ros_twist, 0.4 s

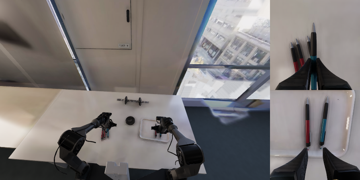R 284 -237 84, 11 2 -99, -4 -100 -2, 29. L 310 213 72, 22 7 -97, 0 -100 -7, 9. Camera -100 -42 952, 71 4 -71, 6 -100 1

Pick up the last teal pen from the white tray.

right_twist: {linear: {x: 0.005, y: -0.028, z: -0.015}, angular: {x: -0.06, y: -0.02, z: -0.21}}
right_gripper: {position: 0.030}
left_twist: {linear: {x: -0.005, y: -0.032, z: -0.015}, angular: {x: -0.10, y: 0.03, z: 0.38}}
left_gripper: {position: 0.000}
